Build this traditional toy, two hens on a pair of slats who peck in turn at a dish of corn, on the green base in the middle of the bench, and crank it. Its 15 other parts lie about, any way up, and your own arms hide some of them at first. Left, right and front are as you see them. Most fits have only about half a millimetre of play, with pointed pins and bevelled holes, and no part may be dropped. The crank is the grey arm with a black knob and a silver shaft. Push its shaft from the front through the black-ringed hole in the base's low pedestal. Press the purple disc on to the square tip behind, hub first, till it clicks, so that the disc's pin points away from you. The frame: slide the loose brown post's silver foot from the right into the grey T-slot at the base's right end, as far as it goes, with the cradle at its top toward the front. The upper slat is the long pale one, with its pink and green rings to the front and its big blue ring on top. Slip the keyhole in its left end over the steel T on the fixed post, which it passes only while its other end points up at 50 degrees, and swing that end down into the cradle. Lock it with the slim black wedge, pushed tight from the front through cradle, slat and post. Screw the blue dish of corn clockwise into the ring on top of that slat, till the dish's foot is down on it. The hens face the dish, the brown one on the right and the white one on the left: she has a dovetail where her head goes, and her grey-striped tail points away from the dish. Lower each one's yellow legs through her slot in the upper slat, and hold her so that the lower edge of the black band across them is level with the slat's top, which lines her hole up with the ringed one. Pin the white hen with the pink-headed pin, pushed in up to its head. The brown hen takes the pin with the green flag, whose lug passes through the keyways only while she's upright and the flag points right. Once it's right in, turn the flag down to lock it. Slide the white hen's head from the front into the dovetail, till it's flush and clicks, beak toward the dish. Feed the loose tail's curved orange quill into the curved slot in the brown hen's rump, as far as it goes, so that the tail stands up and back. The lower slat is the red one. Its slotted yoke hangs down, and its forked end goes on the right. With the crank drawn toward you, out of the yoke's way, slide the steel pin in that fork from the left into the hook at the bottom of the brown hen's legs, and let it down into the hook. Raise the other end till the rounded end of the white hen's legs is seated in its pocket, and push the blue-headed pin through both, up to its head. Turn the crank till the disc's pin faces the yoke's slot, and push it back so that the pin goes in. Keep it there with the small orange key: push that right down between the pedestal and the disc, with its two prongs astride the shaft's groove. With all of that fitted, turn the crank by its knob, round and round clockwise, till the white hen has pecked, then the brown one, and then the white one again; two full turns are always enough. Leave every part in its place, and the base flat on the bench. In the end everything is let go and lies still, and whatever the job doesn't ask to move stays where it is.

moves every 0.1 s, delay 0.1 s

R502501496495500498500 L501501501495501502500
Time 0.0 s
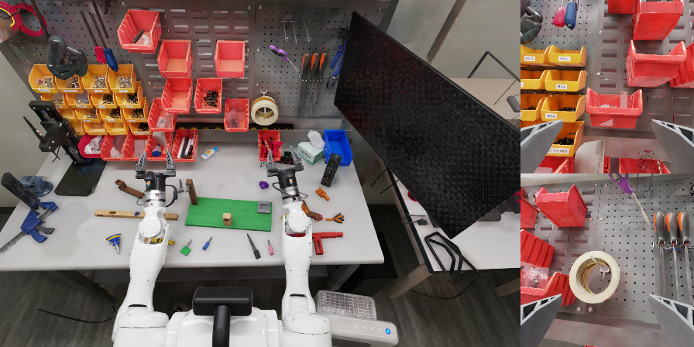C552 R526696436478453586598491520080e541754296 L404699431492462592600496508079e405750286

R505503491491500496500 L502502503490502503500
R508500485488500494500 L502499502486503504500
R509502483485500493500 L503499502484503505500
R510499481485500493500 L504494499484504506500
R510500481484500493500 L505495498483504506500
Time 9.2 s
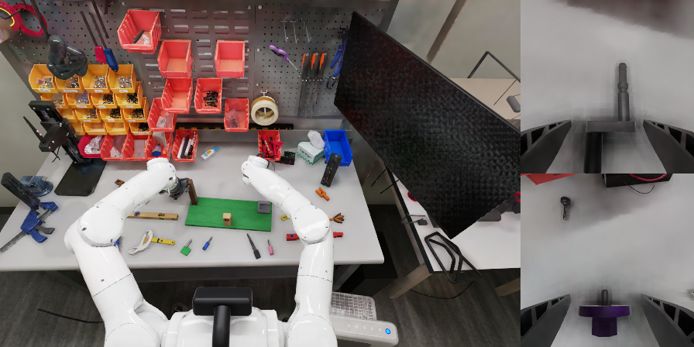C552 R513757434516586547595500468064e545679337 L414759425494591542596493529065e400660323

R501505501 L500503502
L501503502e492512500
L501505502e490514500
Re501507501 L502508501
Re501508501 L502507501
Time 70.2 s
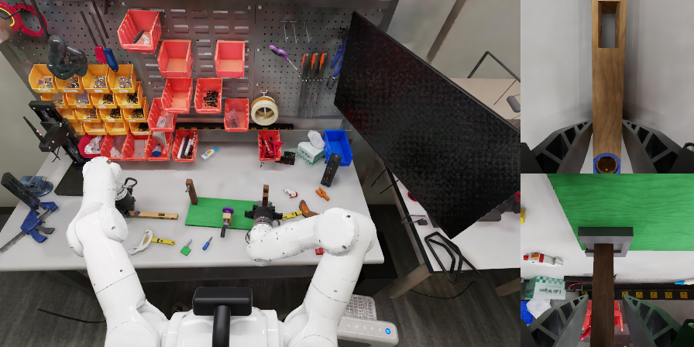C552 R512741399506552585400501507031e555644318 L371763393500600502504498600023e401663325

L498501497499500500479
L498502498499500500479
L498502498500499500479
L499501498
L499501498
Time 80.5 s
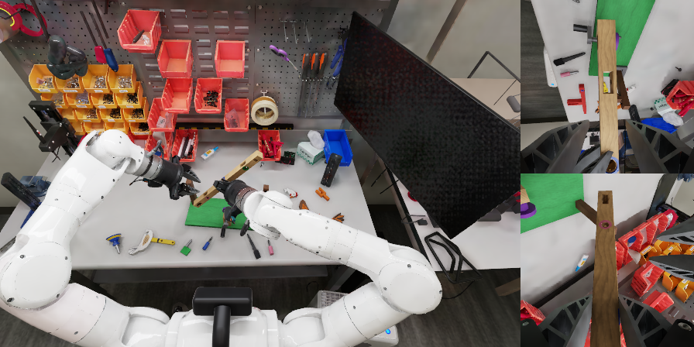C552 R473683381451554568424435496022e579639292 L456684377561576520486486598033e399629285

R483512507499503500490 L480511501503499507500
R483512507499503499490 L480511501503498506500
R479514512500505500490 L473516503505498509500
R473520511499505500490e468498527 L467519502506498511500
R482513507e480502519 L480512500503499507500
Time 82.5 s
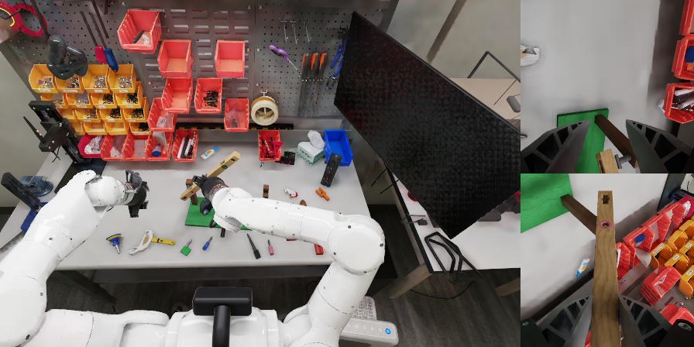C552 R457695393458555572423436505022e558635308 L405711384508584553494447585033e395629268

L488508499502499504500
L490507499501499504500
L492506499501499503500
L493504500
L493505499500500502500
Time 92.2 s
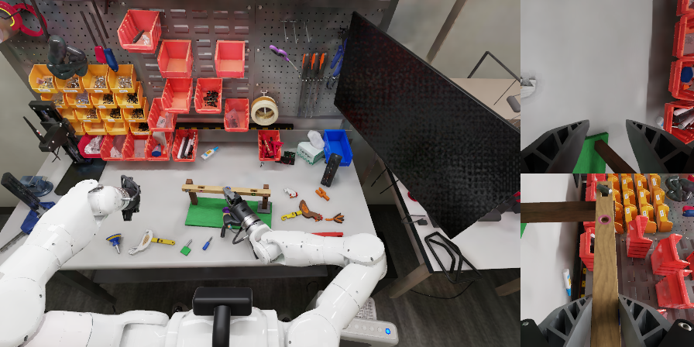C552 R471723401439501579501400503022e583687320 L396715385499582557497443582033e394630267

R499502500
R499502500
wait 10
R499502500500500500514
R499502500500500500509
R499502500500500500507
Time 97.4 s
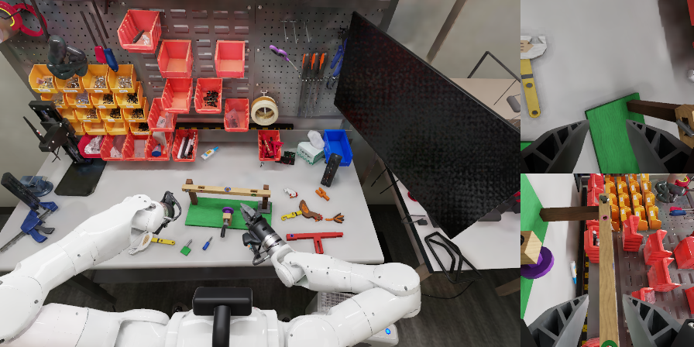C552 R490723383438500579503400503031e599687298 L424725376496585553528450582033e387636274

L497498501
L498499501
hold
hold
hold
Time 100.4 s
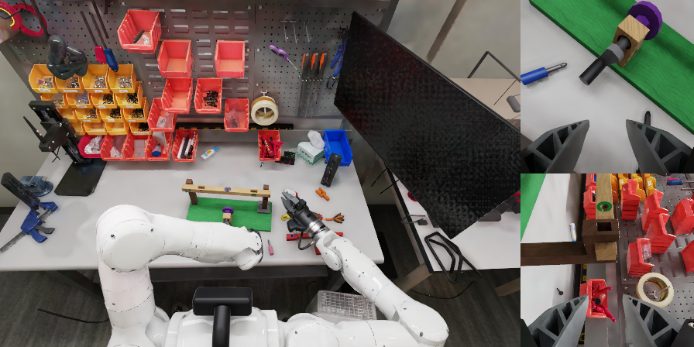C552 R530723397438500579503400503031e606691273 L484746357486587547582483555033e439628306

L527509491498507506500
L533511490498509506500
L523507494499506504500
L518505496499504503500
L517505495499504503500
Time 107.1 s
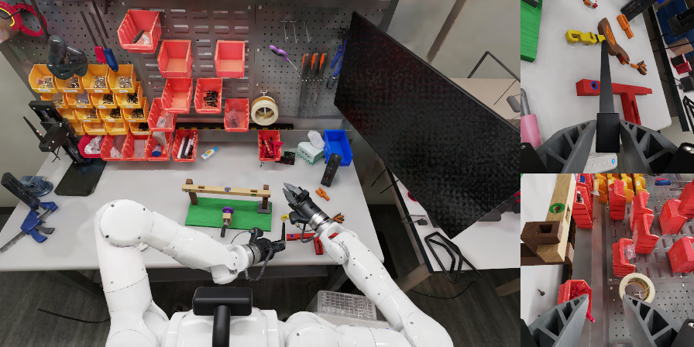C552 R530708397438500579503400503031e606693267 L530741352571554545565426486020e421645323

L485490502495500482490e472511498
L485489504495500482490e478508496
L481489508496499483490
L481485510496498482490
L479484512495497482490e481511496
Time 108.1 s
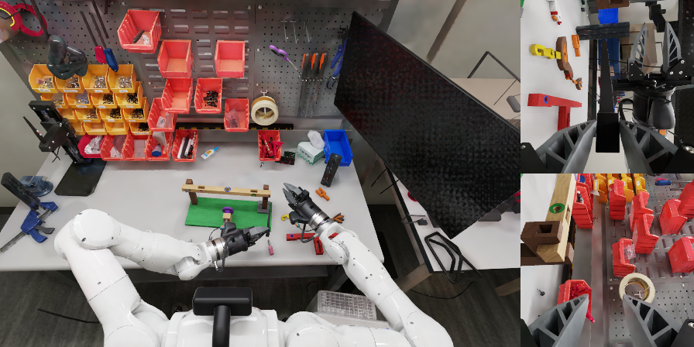C552 R530708397438500579503400503031e606693267 L515724358590507543508400500020e398658320

L494499509500499498490
L496498511500499498490
L497497511e515491504
L497497510500499498490e520487505
L498499508
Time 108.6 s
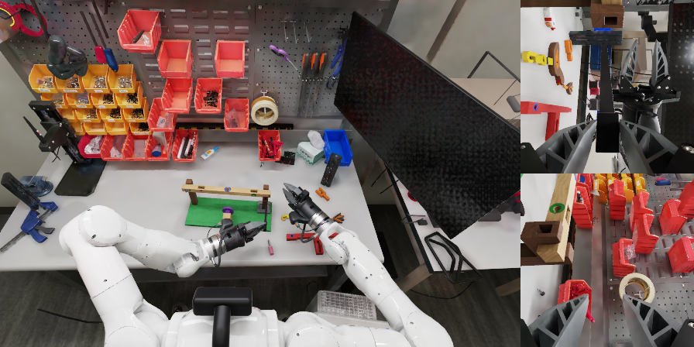C552 R530708397438500579503400503031e606693267 L513722362590502544502400501020e402655322

L497499509500499499490
L497498509
L497498507e516491503
L498499504e516491503
hold
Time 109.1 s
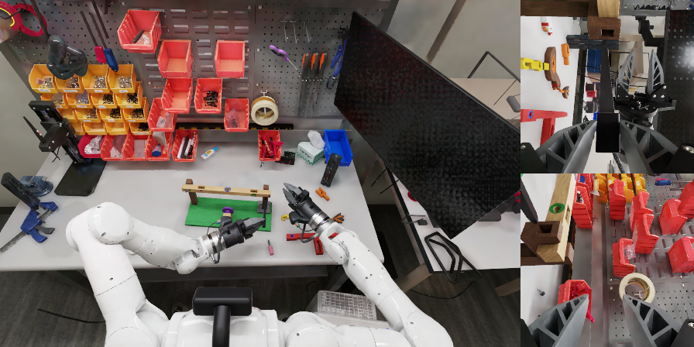C552 R530708397438500579503400503031e606693267 L512722365589501545500400502020e407653323

L499500502
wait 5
L500500502
L500500504501500502490
L500501506
L500501507501500502490e515491501
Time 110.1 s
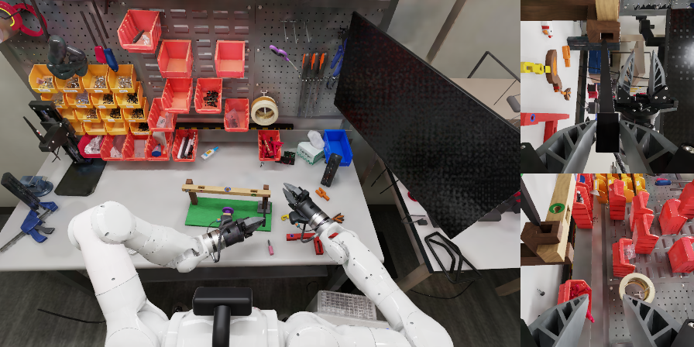C552 R530708397438500579503400503031e606693267 L512722367589502545502400501020e409651323

L500501509e517492502
L501500509
L500500510
L500500509
L501501510e510499503
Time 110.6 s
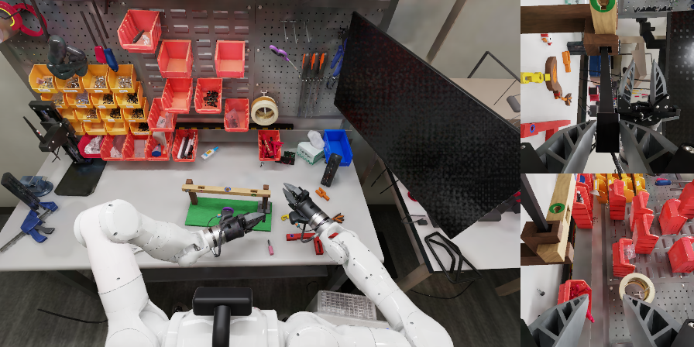C552 R530708397438500579503400503031e606693267 L512722371589502545503400500020e414649323

L502501510e512499503
L501501509
L500500508
L500501507
L501502507
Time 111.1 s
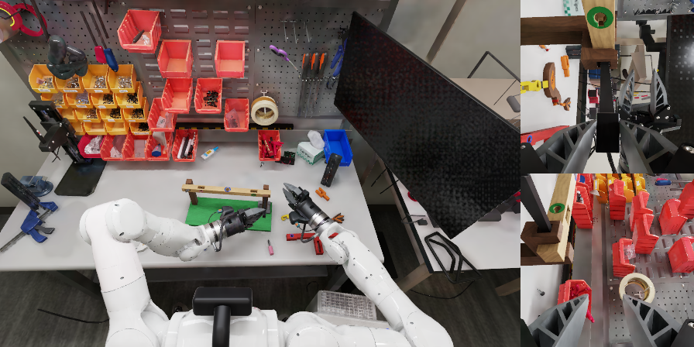C552 R530708397438500579503400503031e606693267 L513721376589502545503400499020e417648324

L501502508e508500503
L501502505e508500502
hold
hold
hold
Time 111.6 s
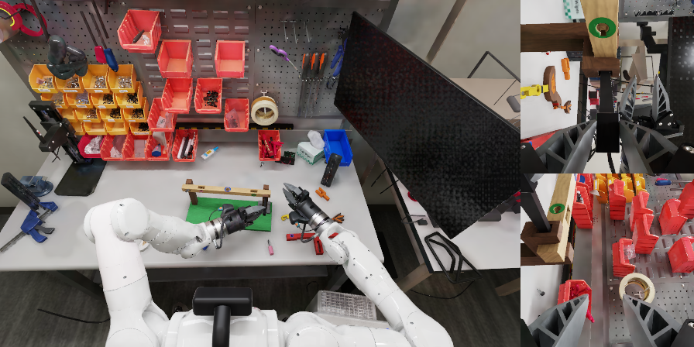C552 R530708397438500579503400503031e606693267 L513722378589503545503400500020e419648325

L500500503500500500508
L500500506
L500501507
L500501507
L501501508
L501500508
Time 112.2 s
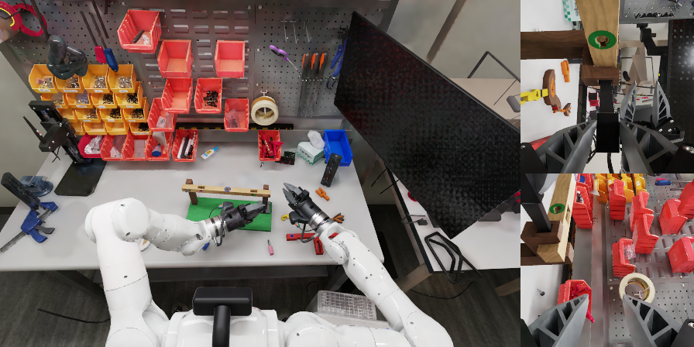C552 R530708397438500579503400503031e606693267 L513722381589502545503400499020e419649325

L501500508
L501500507e507500502
L501500508e507500502
L500500507
L500500505
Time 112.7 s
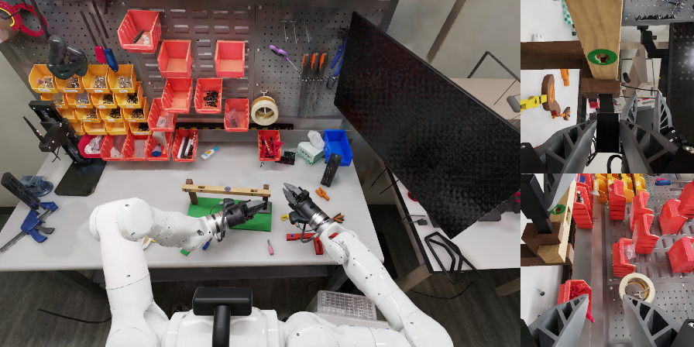C552 R530708397438500579503400503031e606693267 L513722385589502545503400500020e421649326

L500500506
L500500507
L500501507
L499501506
L498500504
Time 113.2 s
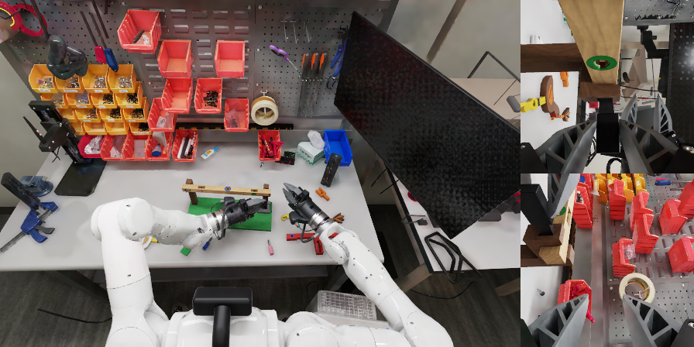C552 R530708397438500579503400503031e606693267 L514721386590502544503400500020e421650326

L498500504
L498501503
L498501503
L498500503
L498500503
L499501503
L499501503
L498500503
L498500503
L499501503
L499501503
L498500503
L498500502
L499500502500500500490
L500500501
L500500501500500500514
L499500501500500500510
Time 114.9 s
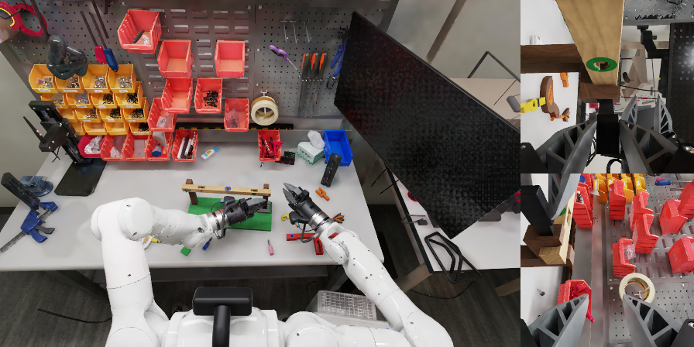C552 R530708397438500579503400503031e606693267 L514721387590502544503400500022e421650326

L500500500500500500506
L501501498
L501500497
L501500497
L501500498
hold
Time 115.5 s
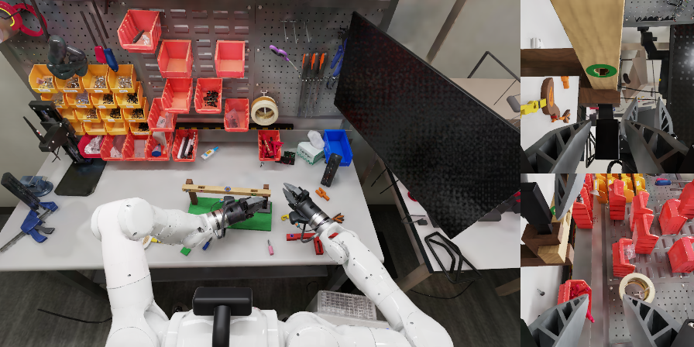C552 R530708397438500579503400503031e606693267 L513722387590503545503400500030e421650326

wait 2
L489499494
L478499489
L469502491496495503510
L467504494491491507510
L468503495489489509506
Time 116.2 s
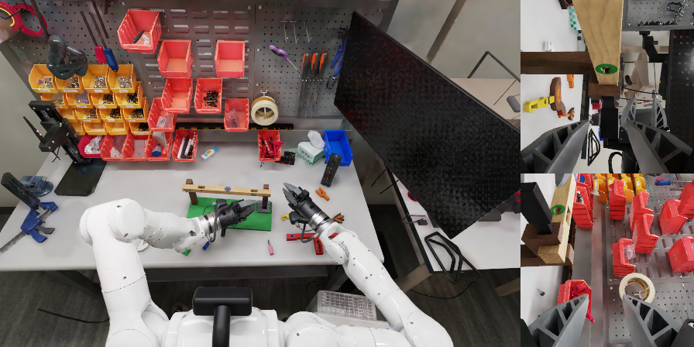C552 R530708397438500579503400503031e606693267 L505722383588507547506400504036e417646322

L468501495489488509500
L469501494489488509500
L469501495489489509500
L468501495489489509500
L468501496490488509500
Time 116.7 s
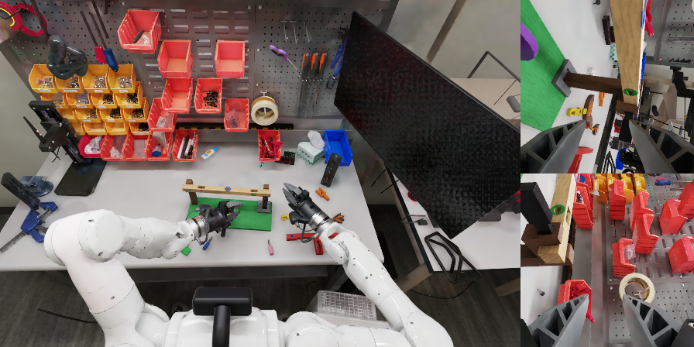C552 R530708397438500579503400503031e606693267 L489725381573532560518406528039e415631305

L469501495490488509500
L469501495489489509500
L468500495490489509500e506485462
L468500496490488510500e507488465
L481499498483481492500
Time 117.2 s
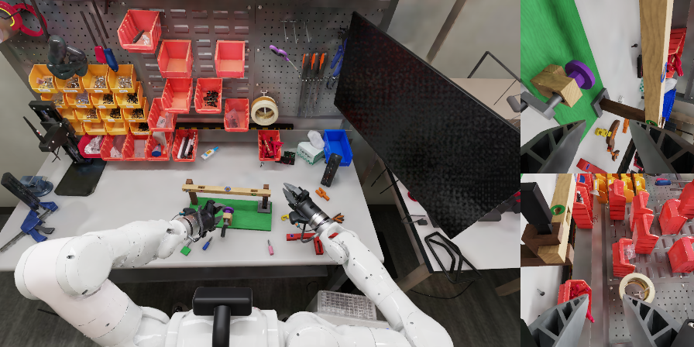C552 R530708397438500579503400503031e606693267 L473727378553556564525418551039e418622288

L495496501479474474500
L501498500476471467500
L502499499476471467500
L502500499476471467500
L502501499475471467500
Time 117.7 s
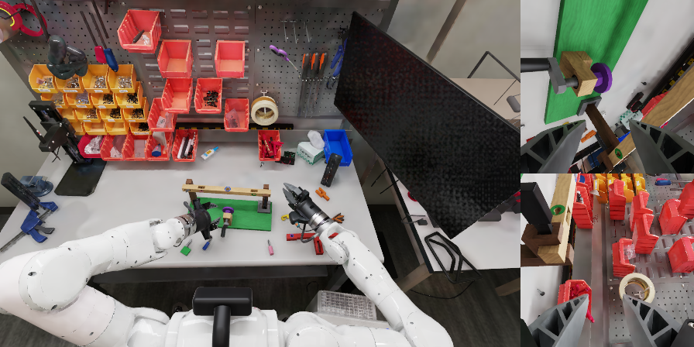C552 R530708397438500579503400503031e606693267 L469726378548559565459449576039e407624283

L502501499475471467500
L502499499476471467500e464524501
L488503497484479481500e473517493
L475507495492488495500
L465508495494490501500
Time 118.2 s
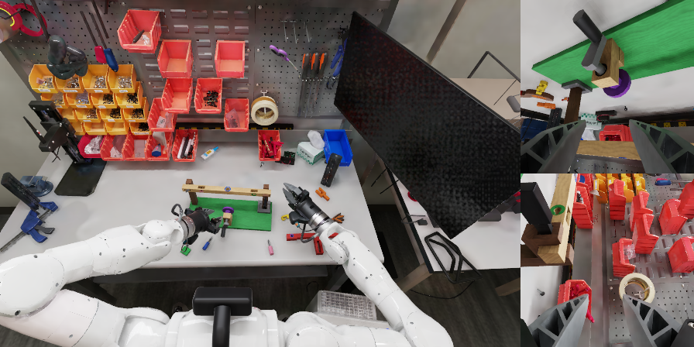C552 R530708397438500579503400503031e606693267 L466727377546560565417505555039e392633281

L463509494494489501500
L463508495494489500500
L463509494494489500500
L463508495494489500500
L463509494494489501500
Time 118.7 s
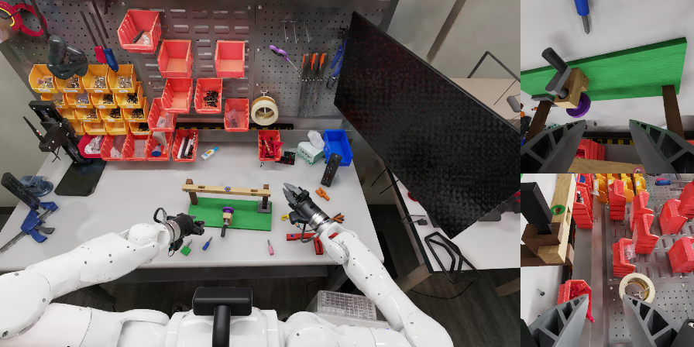C552 R530708397438500579503400503031e606693267 L449732374534568565408510538039e391633272

L476505497497493501500
L475504497497493501500
L468507495494491501500
L462508495493489501500
L476504499497493500500
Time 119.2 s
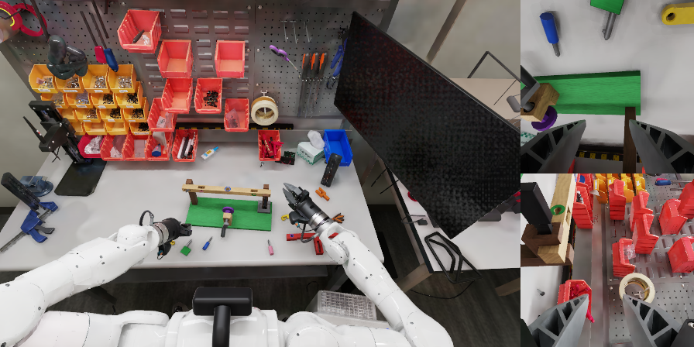C552 R530708397438500579503400503031e606693267 L434736371524575562403511523039e391632267

L476504498497493500500
L468507495495491500500
L461508495494489501500
L475504497497493501500
L475504497497493501500
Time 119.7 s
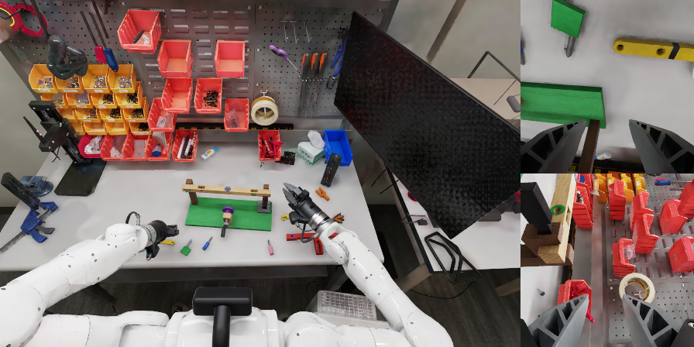C552 R530708397438500579503400503031e606693267 L421739369515580559401512509039e393631265

L468507495495491501500
L461508495494489501500
L474505497496493501500
L474506497496493501500
L468508494494491501500
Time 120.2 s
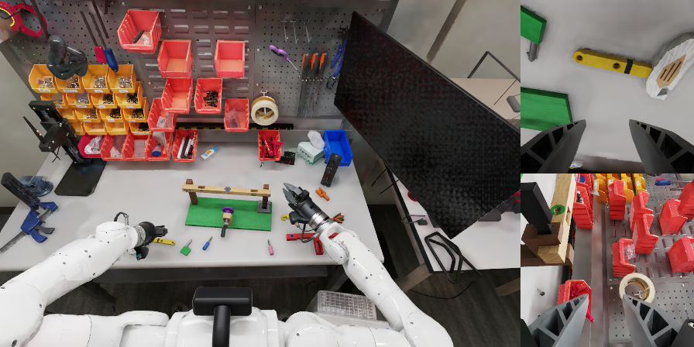C552 R530708397438500579503400503031e606693267 L408742367507584554401511496039e394630265

L460509493494489501500
L474505497497493501500e498501502
L474506496496492501500
L470508494494490500500
L461509493494489501500
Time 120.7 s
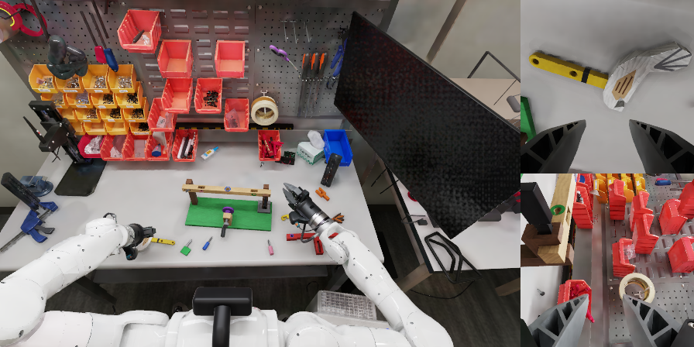C552 R530708397438500579503400503031e606693267 L394746364499588547402509481039e394630267

L475505496496493501500
L475506496496493501500
L469508494495491501500
L464508494494490501500
L476506495496493500500
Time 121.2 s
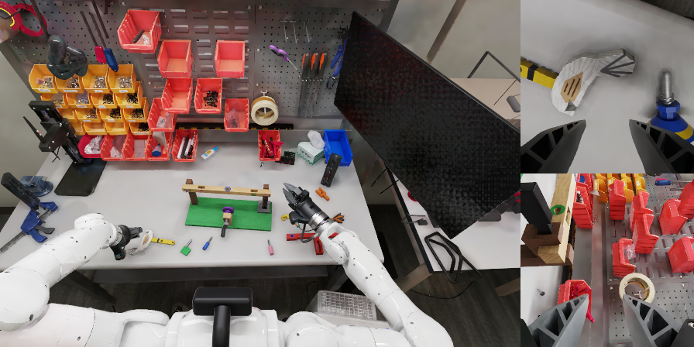C552 R530708397438500579503400503031e606693267 L380749362492592538406506466039e393631272

L480504497497494500500
L481505495496494500500
L480504496497495501500
L484504497498496501500
L487504497498496500500
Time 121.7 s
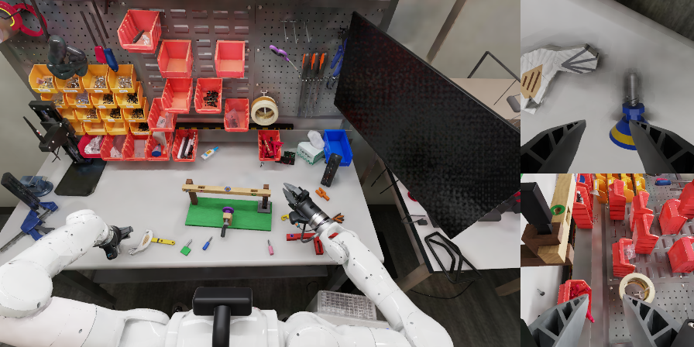C552 R530708397438500579503400503031e606693267 L371751360488594532410503457039e392631275

L489503497498497500500
L489502497498497501500
L490502498498497501500
L491502498499497500500
L491501499499498500500
